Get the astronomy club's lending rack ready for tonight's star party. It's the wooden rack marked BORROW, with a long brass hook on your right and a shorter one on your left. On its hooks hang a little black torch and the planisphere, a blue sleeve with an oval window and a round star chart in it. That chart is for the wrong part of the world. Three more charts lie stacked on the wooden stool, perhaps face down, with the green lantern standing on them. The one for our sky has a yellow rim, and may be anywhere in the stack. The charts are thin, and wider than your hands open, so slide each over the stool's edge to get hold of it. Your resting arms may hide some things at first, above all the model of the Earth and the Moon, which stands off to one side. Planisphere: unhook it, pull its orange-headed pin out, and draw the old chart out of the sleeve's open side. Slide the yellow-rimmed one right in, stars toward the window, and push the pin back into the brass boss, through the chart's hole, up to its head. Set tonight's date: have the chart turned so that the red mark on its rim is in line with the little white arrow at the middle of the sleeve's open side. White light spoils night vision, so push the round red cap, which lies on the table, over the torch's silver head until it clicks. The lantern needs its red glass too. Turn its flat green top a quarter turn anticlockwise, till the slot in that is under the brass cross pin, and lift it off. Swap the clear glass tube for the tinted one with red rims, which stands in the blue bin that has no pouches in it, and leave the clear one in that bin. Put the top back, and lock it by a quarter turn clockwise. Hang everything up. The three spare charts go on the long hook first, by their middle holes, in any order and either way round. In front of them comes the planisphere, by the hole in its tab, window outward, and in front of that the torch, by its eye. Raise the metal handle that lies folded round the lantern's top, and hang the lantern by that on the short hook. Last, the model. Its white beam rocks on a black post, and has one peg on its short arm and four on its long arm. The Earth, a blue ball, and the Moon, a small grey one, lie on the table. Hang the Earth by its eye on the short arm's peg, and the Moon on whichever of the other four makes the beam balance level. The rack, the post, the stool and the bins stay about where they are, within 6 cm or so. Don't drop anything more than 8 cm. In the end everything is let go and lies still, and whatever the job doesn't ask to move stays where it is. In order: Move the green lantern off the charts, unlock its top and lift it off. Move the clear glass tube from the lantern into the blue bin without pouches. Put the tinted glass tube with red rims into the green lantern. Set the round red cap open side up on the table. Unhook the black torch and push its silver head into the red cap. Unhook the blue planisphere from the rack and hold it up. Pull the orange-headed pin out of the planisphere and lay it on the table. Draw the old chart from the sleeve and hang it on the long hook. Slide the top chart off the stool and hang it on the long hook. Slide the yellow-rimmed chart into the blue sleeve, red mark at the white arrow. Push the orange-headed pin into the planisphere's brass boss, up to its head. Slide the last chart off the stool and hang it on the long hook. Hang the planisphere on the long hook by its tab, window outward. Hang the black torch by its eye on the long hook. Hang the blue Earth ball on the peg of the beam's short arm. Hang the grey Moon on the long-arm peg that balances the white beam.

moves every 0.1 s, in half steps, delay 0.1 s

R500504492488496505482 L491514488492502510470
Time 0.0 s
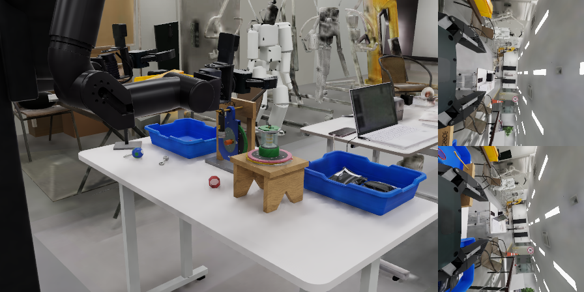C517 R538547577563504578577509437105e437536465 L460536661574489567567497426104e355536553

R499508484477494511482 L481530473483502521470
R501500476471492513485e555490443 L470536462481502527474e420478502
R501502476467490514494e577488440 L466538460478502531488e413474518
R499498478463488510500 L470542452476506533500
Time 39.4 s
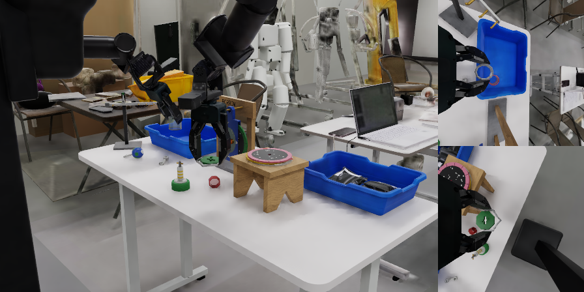C517 R496602540500600499410501543066e519482485 L461603664539586532565499424048e364519615

L496502550
L494522536
L496546538
L494546534
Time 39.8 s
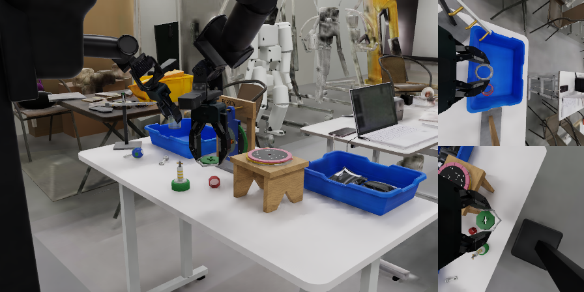C517 R496602540500600499410501543066e519482485 L460606675538586534567500426048e368517617

L499548514
L504552504
L500556496
L502534498
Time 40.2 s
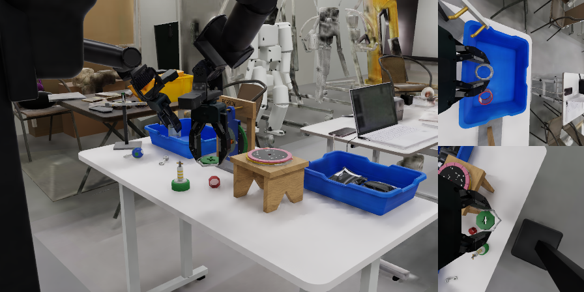C517 R496602540500600499410501543066e519482485 L459616678538586534567500426048e374518616

L502526498
L504524500
L502526496
L502520498
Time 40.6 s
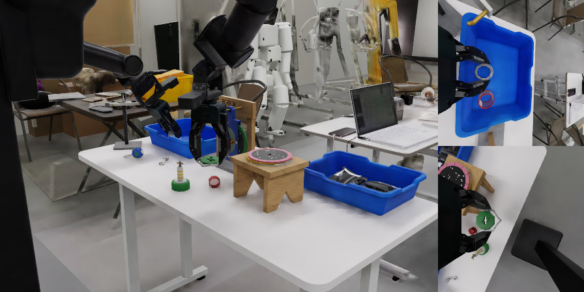C517 R496602540500600499410501543066e519482485 L459622678538586534567500426048e378519615

L504516498
L504514498
L504508498
L504510498
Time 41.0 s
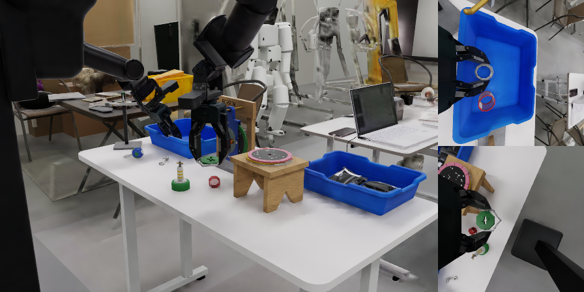C517 R496602540500600499410501543066e519482485 L459625678538586534567500426048e381519614

L504512500
L504510496
L502504498500498500517
L504500498500498500517
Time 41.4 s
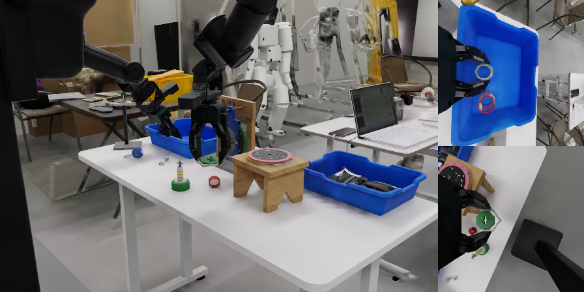C517 R496602540500600499410501543066e519482485 L459627678537586534567500426048e383519613

L504500498500500500515
L504500500500500500507
hold
hold
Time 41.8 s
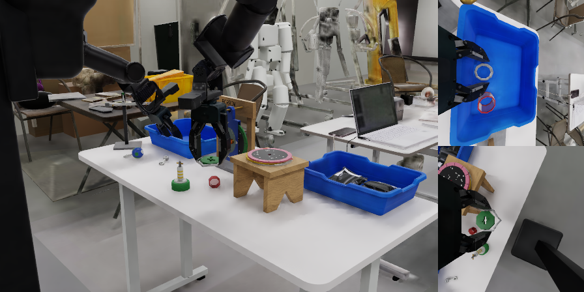C517 R496602540500600499410501543066e519482485 L459627678537586534568500426063e383519613

hold
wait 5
L500472498
L500446498
L498436502
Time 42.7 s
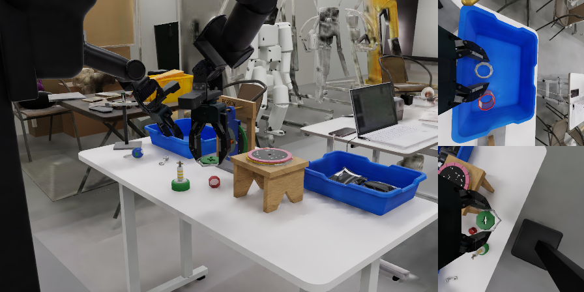C517 R496602540500600499410501543066e519482485 L460624677537586534568500426063e381519614

L498444498500502498500
L509468478500508498500
L518486465500514500500
L523502447500518502500
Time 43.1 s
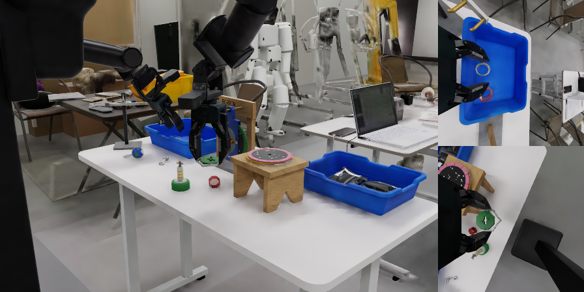C517 R496602540500600499410501543066e519482485 L462615675539586533565500424063e374518616

L523506449500518502500
L520510453498516502500
L516508463498512502500
L517502471500510500500
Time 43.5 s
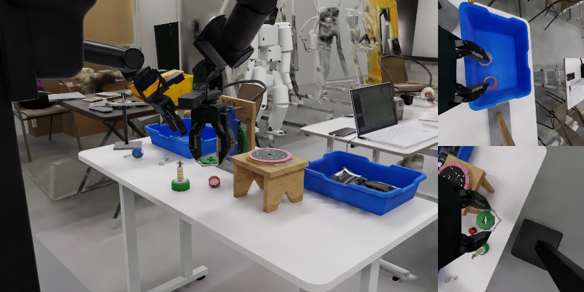C517 R496602540500600499410501543066e519482485 L466616666542587528556500417063e374518615

L515500477500508500500
L513502479500508500500
L511500483500506500500
L509500484498506500500
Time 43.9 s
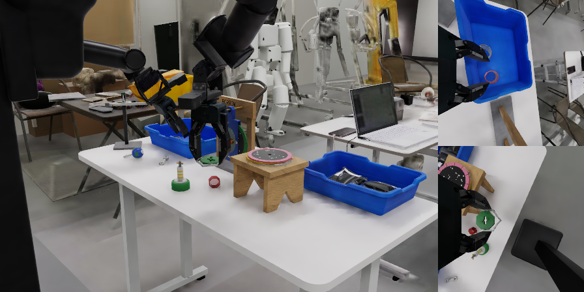C517 R496602540500600499410501543066e519482485 L468616661543587526551500414063e374519615

L509500484
L507502486500504500500
L507502486
L504502492
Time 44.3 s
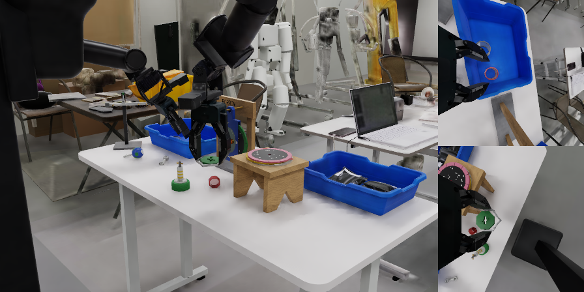C517 R496602540500600499410501543066e519482485 L470616659544587524549500413063e375519615

L500502496
hold
hold
L506518502
L514534507500502500500
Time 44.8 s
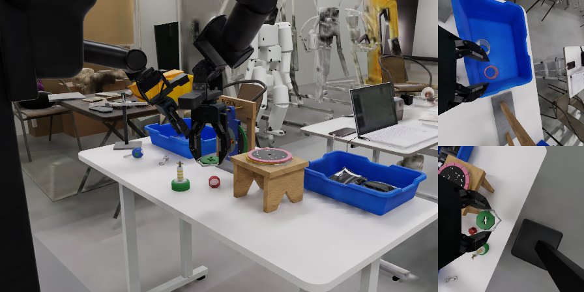C517 R496602540500600499410501543066e519482485 L471617659544587524548500412063e376519614

L516532505
L512524509
L510520508
L510518504
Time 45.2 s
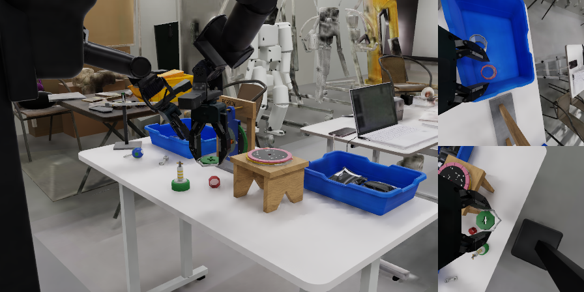C517 R496602540500600499410501543066e519482485 L473623660544586524547500412063e382519613

L508516504
L508514502
L504510502
L506508502
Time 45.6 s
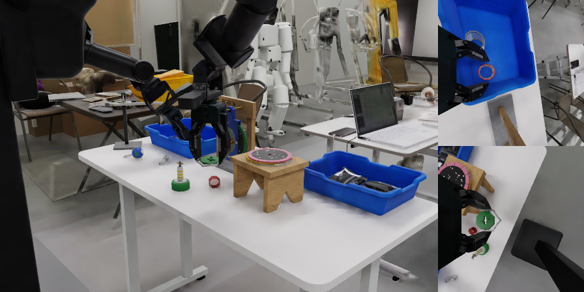C517 R496602540500600499410501543066e519482485 L475626661544587524548500412063e387519611

L506510504
L506508502
L502504502500500502460
L502500502500500502460
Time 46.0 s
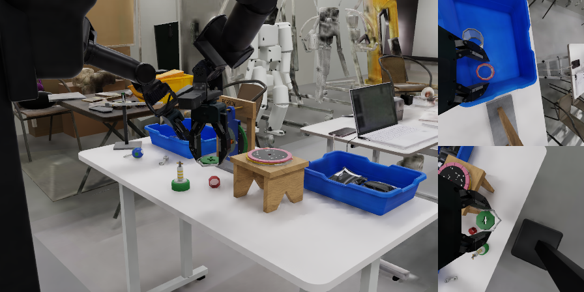C517 R496602540500600499410501543066e519482485 L476628661544587524548500412060e390519611

L502500500500500500460
L500500498500500500460
L500500498500500500460
L498500500498500500460
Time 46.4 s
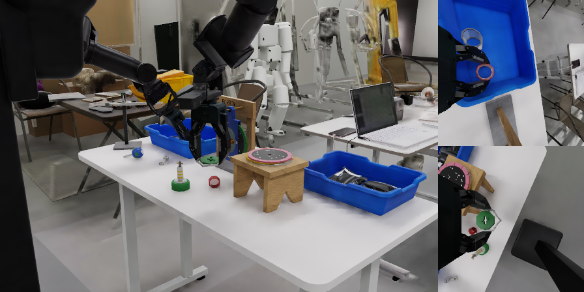C517 R496602540500600499410501543066e519482485 L476627661544587524547500412049e391519611

hold
hold
hold
hold
hold
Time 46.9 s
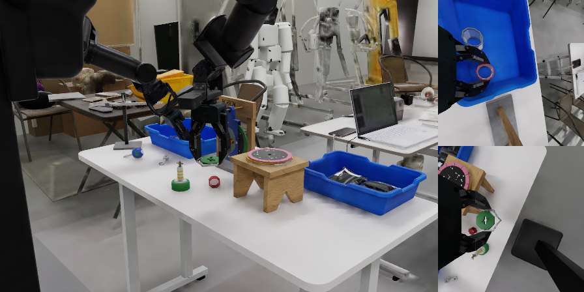C517 R496602540500600499410501543066e519482485 L476628661544587523547499412049e390519611

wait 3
L500472500
L500442500
L504412498
L504400490
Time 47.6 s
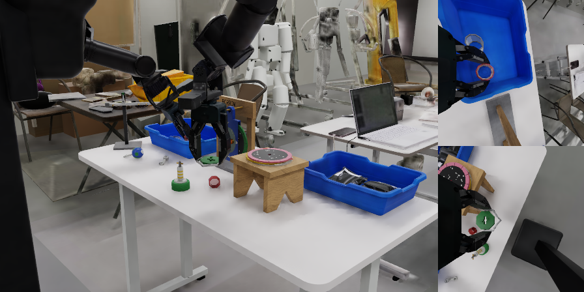C517 R496602540500600499410501543066e519482485 L475620661543587523548499412049e385518614

L504410460502510498490
L502428430502516498490
L496466414500516500490
L496486420500514498490
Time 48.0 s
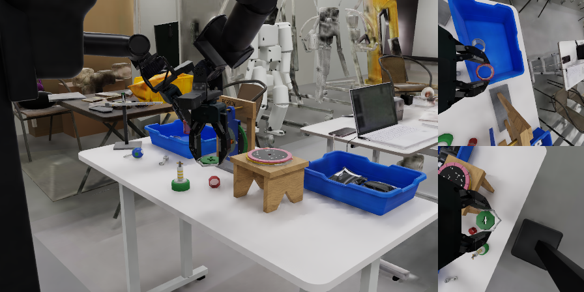C517 R496602540500600499410501543066e519482485 L476603652545587521542500409049e374517617

L496498424498514500490
L494500424500514500490
L496498422500514500490e481518479
L494500420498514502490e483518479
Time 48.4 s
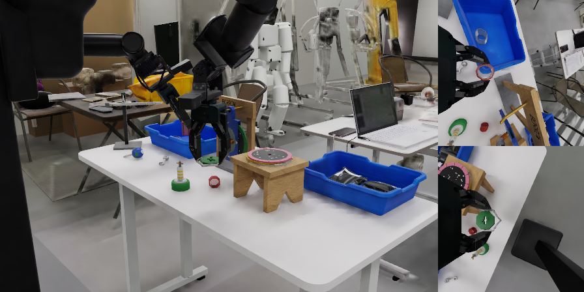C517 R496602540500600499410501543066e519482485 L475602638547587517533500406049e369518615

L498498422498512500490
L500496422500512498490
L496498418500514500490
L496500418498514500490
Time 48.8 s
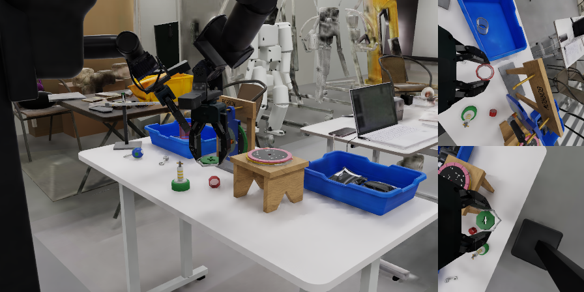C517 R496602540500600499410501543066e519482485 L474601624548587513525500403049e366521612

L496498418498514500490
L496498420500514500490
L498498416500514500490
L498498416498514500490
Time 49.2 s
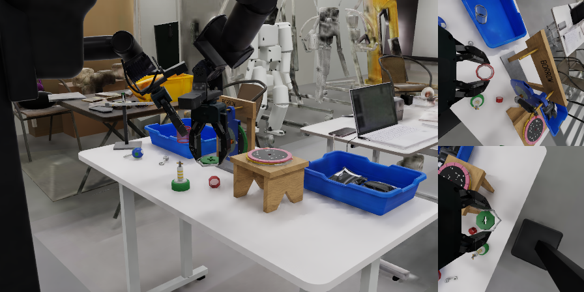C517 R496602540500600499410501543066e519482485 L474600609549587508516500401049e365523610

L496498418498514500490
L496496420500514500490
L496496418500516500490
L498496420498514500490
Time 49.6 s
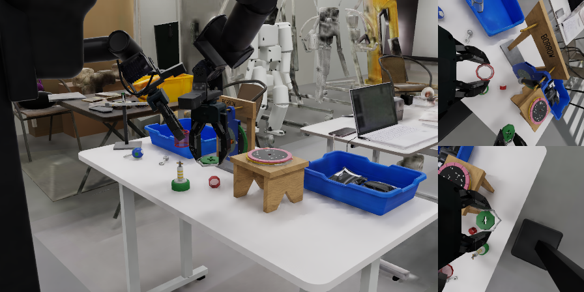C517 R496602540500600499410501543066e519482485 L473599594549587503507500400049e365525607

L499498450498508500490
L500498456498508500490
L498498456500508500490
L500498452500508498490e503514480
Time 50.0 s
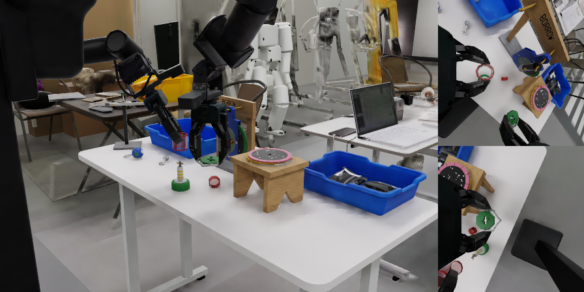C517 R496602540500600499410501543066e519482485 L472599585549587500500499400049e366526605

L500498460500506498490
L498500468
L501504480
L499512484500502500490
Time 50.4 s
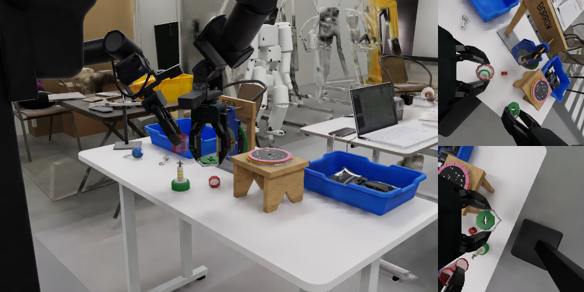C517 R496602540500600499410501543066e519482485 L472598579550587498497500400049e366528603

L499516486
L499516486
L501514486498502500490
L499514486
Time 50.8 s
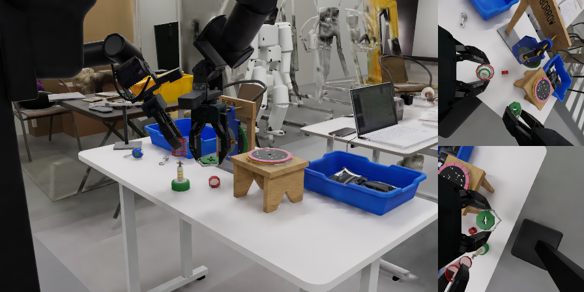C517 R496602540500600499410501543066e519482485 L472601577550587498496500400049e366528602

L499510490
L500504494
L500502494
L500502494
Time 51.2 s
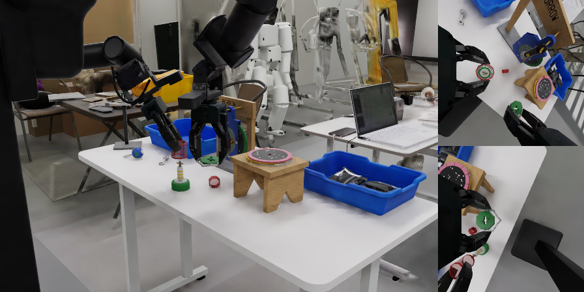C517 R496602540500600499410501543066e519482485 L472603576550587497496499400049e366528602

L500500494
L500500494
L500500494
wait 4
L502524500
L502546500
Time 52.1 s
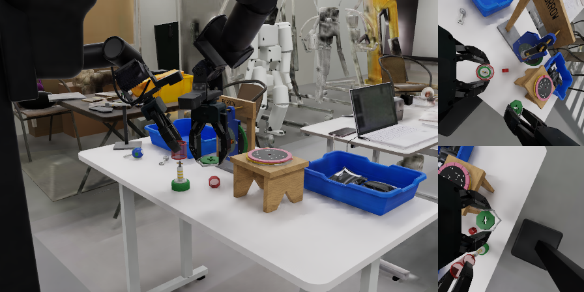C517 R496602540500600499410501543066e519482485 L473603576550586497496499400049e366528601

L494562500
L496556500
L496542500
L498532500
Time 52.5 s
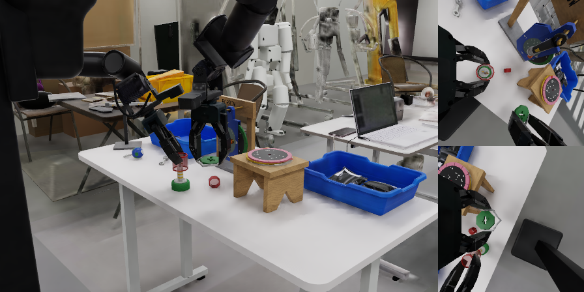C517 R496602540500600499410501543066e519482485 L473613576550586497496499400049e367529600

L500528500
L498528500
L498522500
L498518502
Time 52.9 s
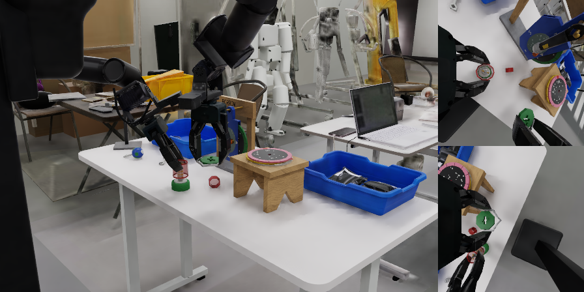C517 R496602540500600499410501543066e519482485 L473619575550586497496499400049e368530599

L498516502
L498516502
L500516502
L500514500
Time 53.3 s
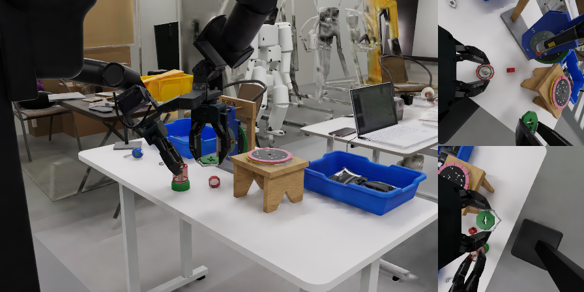C517 R496602540500600499410501543066e519482485 L472622576550586497496499400049e368530598

L500508500
L496506502
L496506502
L496506502
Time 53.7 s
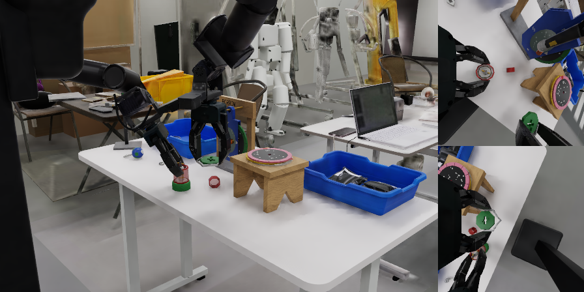C517 R496602540500600499410501543066e519482485 L473622575551586497496499400049e368530598

L496506502
L494506502
L494506502
L494506502
L494490502
L494476502
L500464504
L502462508
L502476508
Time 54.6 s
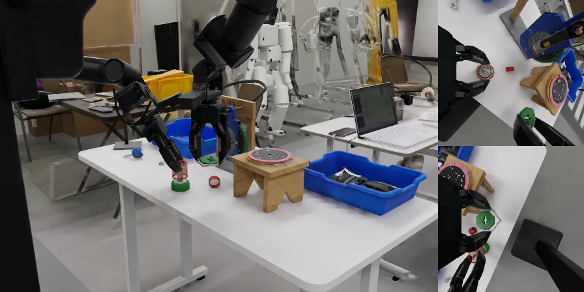C517 R496602540500600499410501543066e519482485 L472618575550587497495499400049e368530599

L502492508
L498500508
L498500508
L498500508
L500500506
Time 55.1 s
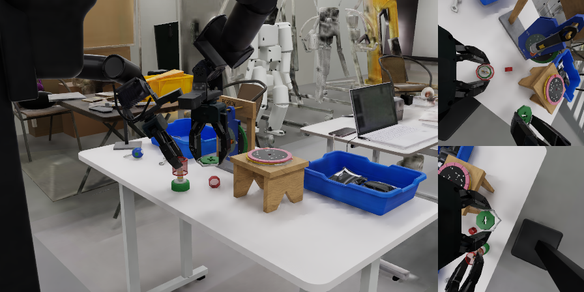C517 R496602540500600499410501543066e519482485 L473616575550586497495499400049e367530599

L500500506
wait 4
L500480498
L500460496
L504468496
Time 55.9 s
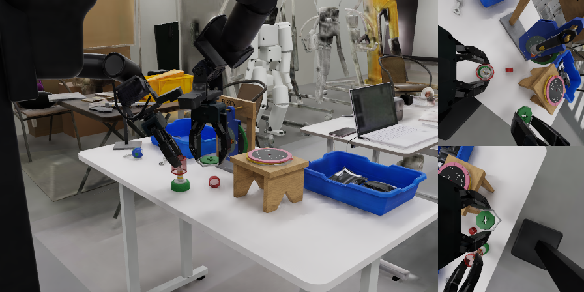C517 R496602540500600499410501543066e519482485 L472613575549587497496499400049e367529600

L502490496
L498522498
L498536498
L494538494
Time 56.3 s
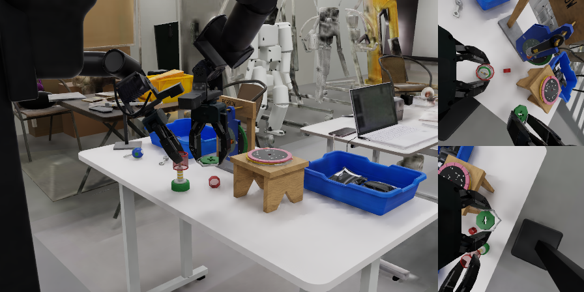C517 R496602540500600499410501543066e519482485 L473613576550586498496500400049e367529600

L497530490
L498526492
L499522490
L498518492
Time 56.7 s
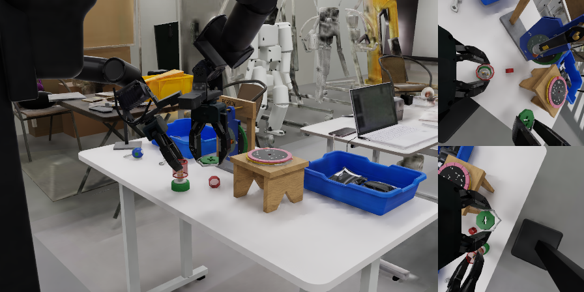C517 R496602540500600499410501543066e519482485 L473618576550587498496500400049e367530599

L498514492
L498514492
L501512490
L501512490
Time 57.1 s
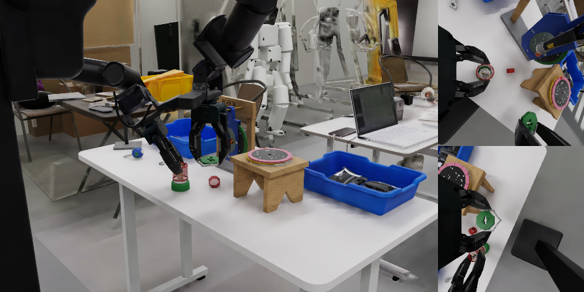C517 R496602540500600499410501543066e519482485 L473621576550587498496500400049e368530599

L498514492
L494514494
L490512494
L490510496
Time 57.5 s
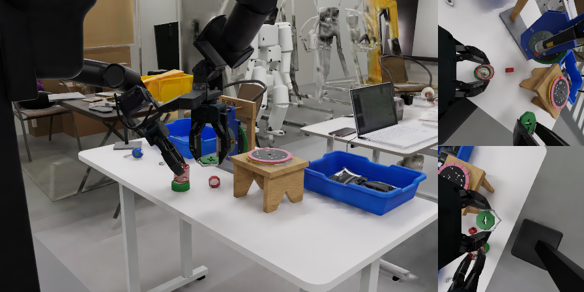C517 R496602540500600499410501543066e519482485 L474621576551586497496499400049e368530598

L490510496
L488510495
L488510495
L488510495
L490510496
L490496496
L488480495
L496466496
L502462498
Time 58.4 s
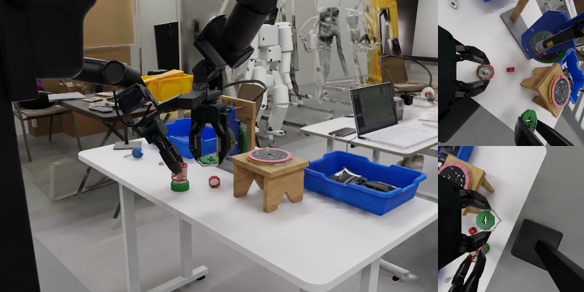C517 R496602540500600499410501543066e519482485 L472619575550587497496499400048e368530599

L500478498
L500492500
hold
hold
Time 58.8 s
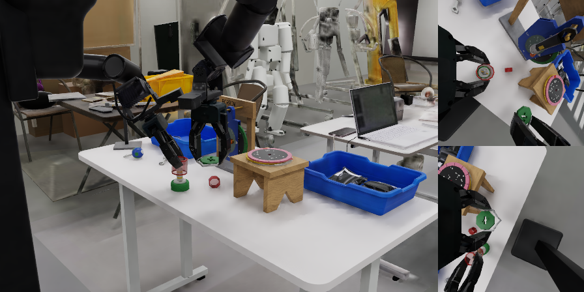C517 R496602540500600499410501543066e519482485 L473615575550587497496499400048e367529600

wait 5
L500480500
L498460500
L504470502
L502492502
L498522500
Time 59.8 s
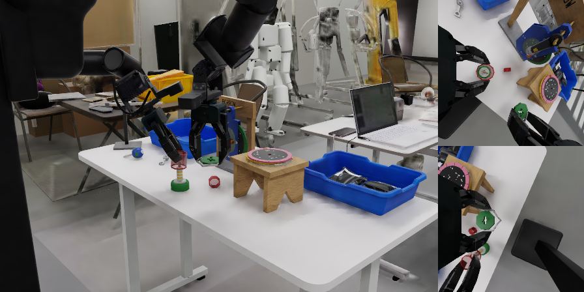C517 R496602540500600499410501543066e519482485 L472611575550587497496499400048e367529600

L500536500
L496538496
L500528492
L500524494
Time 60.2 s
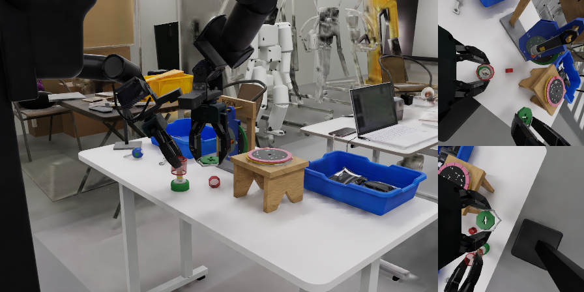C517 R496602540500600499410501543066e519482485 L472616576550587498496500400048e367529600

L500522494
L500518494
L500514494
L500512494
